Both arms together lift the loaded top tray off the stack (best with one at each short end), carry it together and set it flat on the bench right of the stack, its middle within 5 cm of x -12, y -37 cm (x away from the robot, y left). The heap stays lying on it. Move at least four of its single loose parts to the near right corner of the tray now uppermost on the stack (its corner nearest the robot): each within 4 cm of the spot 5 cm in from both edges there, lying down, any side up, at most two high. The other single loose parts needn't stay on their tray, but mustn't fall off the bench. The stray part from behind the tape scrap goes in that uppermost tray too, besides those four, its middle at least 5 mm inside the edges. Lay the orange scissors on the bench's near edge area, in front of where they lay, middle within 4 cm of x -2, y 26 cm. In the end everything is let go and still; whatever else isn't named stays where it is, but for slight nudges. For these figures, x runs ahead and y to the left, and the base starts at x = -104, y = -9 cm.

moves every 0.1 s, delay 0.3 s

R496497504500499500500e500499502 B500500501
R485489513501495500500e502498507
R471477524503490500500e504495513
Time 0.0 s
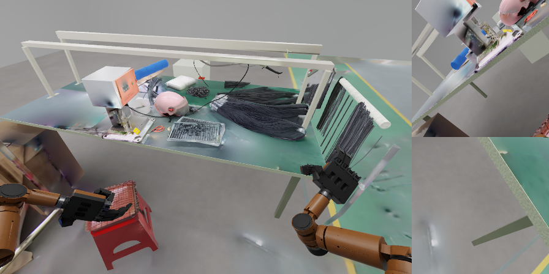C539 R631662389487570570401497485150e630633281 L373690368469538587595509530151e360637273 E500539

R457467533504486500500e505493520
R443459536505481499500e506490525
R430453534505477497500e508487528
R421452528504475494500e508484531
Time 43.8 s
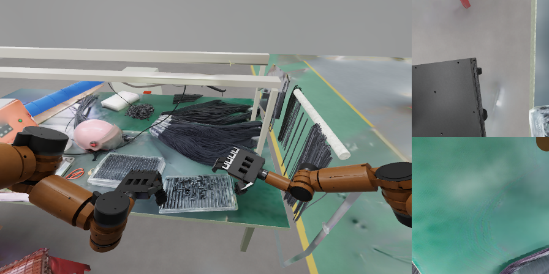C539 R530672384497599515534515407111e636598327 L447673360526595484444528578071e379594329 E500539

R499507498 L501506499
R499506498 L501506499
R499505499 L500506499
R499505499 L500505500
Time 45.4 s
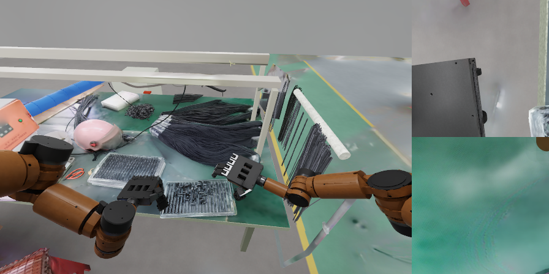C539 R530681383497599515534515407111e632603324 L447681360525595483444528578071e380599326 E500539

R499502499 L501502500
R499502500 L501502499
R499502500 L501502499
L500502500
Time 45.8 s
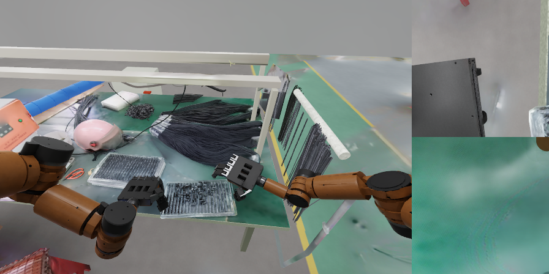C539 R530682383497599515534515407111e631603323 L447682360525595483444528578071e381599326 E500539

R499501499 L500502500
hold
hold
hold
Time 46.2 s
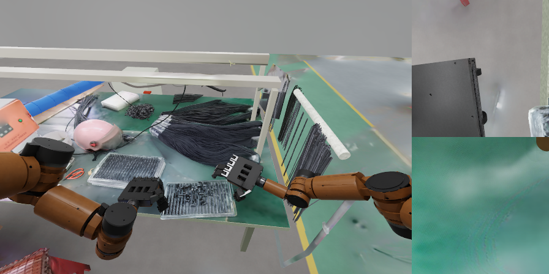C539 R530683383497599515534515407111e630604323 L447683359526595483444528578071e381600325 E500539

hold
R499501500 L501500500
R499502500 L501501500
R499502499 L501502500
hold
R500500500 L500500500
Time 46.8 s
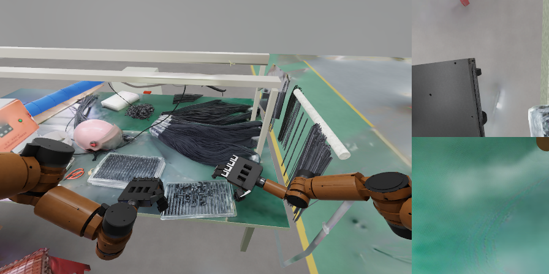C539 R530683383497599515534515407111e630604323 L447684359525595483444528578071e381600325 E500539

hold
R500500500 L499500500
R501501500 L499501500
R502501500 L498501500
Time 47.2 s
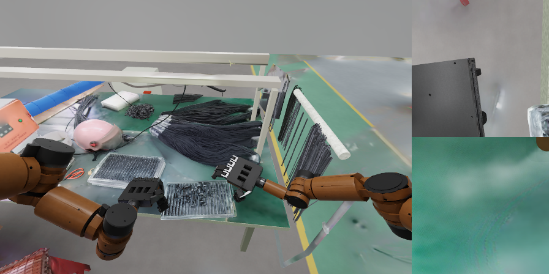C539 R530684383497599514534515407111e629604323 L447684359526595484444528578071e381600325 E500539

R502501500 L498500500
hold
R504500500 L499500500
R508500500 L498500500
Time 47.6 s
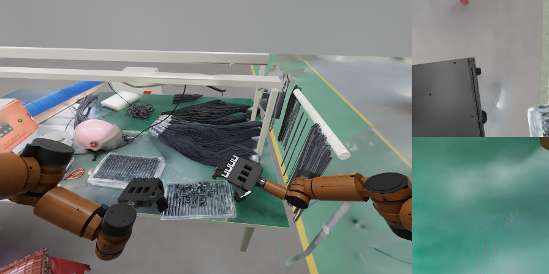C539 R530684383496599514534515407111e629604322 L447684359526595484445529578071e380600325 E500539

R510499500 L497499500
R509498500 L496498500
R508499500 L497499500
R506500500 L498499500
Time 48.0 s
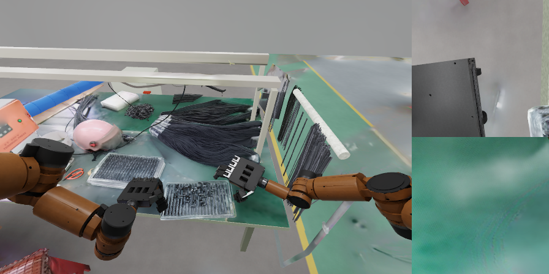C539 R532684383496599514534515407111e631604323 L447684359526595483445529578071e380600325 E500539

R503485500 L499484500
R501470500 L499470500
R500480502 L500481501
R500495501 L500496502
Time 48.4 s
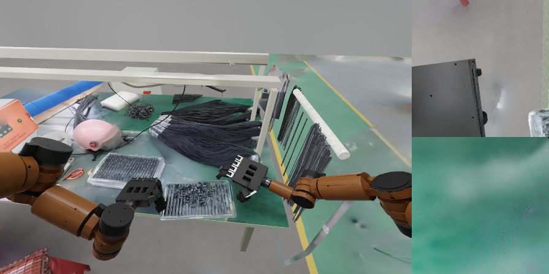C539 R535682383496599514535515407111e635603323 L445682359526595483445529578071e379599326 E500539

hold
hold
hold
R500477501 L500478500
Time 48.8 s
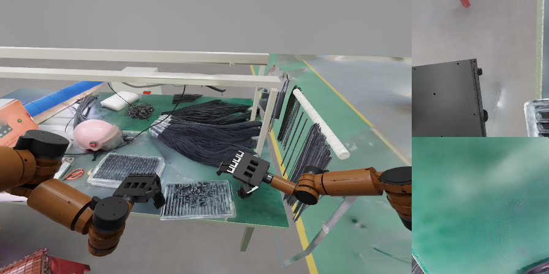C539 R535676383496599514534515407111e640599325 L445676359526595483445529578071e378595329 E500539

R500455500 L500455500
R500448501 L502448501
R500448501 L502449501
R500471501 L501472502
R500494501 L501493502
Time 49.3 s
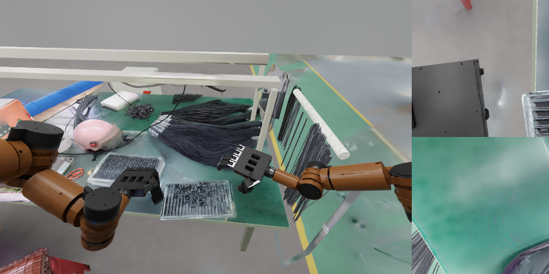C539 R535667383497599514535515407111e645596326 L445667359526595483445529578071e377590332 E500539

hold
hold
hold
B502503500
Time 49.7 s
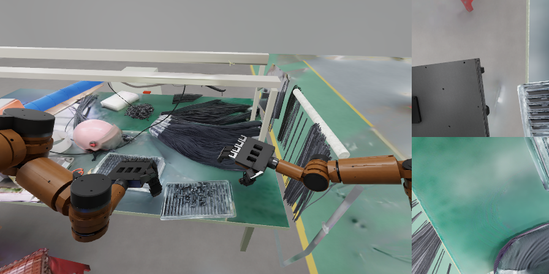C539 R535654383496599514534515407111e650591327 L445654359526595483445529578071e377583335 E500539

B504507501
B506512501
B508515502
B509518502
B509519502
B510519502
B510519502
B510519503
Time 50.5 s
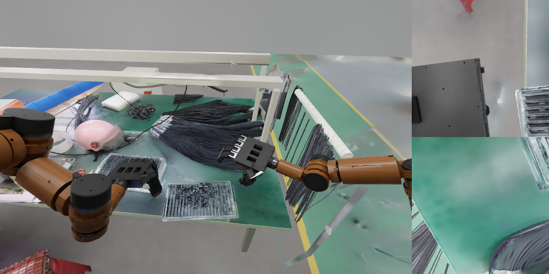C539 R536659382496599514534515407111e651596326 L445659358526595483445529578071e377588334 E500539

B510519503
B510519502
B509519503
B509519503
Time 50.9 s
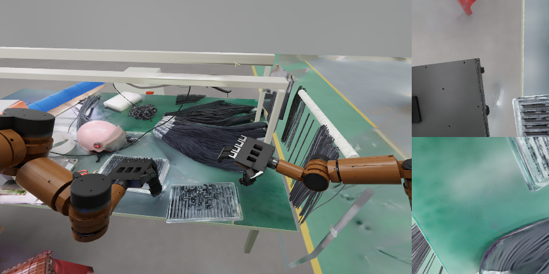C539 R535657384496599514534515407111e650595328 L445657361526595483445529578071e376586336 E500539

B509519503
B510519502
B510519502
B510519502
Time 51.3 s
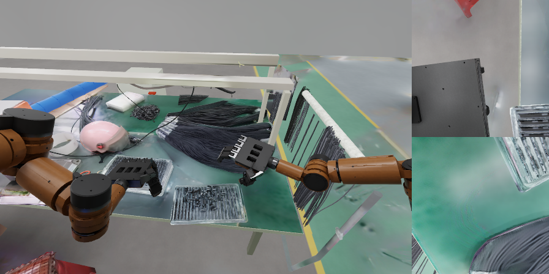C539 R534659384496599514535515407111e650596328 L444659360526595484445529578071e376588336 E500539

B510519503
B510519503
B510519503
B510519503
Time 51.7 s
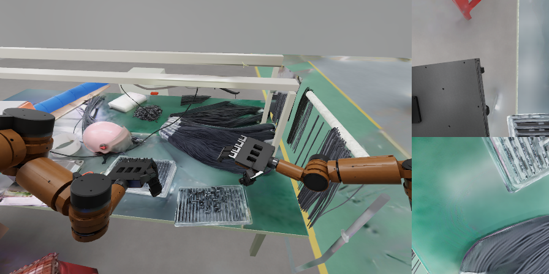C539 R533658384496599514534515407111e648596326 L443658360526595483445529579071e374587337 E500539

B510519503
B510519503
B509519502
B509519502
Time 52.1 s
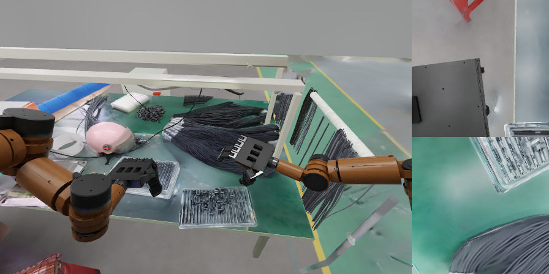C540 R537658382496599514534515407111e652595325 L447658358526595483445529578071e379587335 E500539

B509519503
B510519503
B510519503
B510519503
